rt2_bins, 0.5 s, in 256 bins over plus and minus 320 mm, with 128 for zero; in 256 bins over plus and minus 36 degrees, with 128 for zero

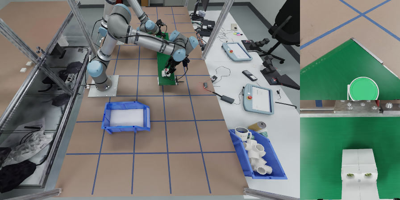R 579 -302 131, -50 0 -87, 1 -100 0, 75. L 575 264 100, 47 56 -69, 77 -64 0, 70. Camera 432 -1055 914, 0 50 -87, 100 -1 -1

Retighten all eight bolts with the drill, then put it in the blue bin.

0 138 129 149 128 127 128 0 115 116 144 127 129 129 50
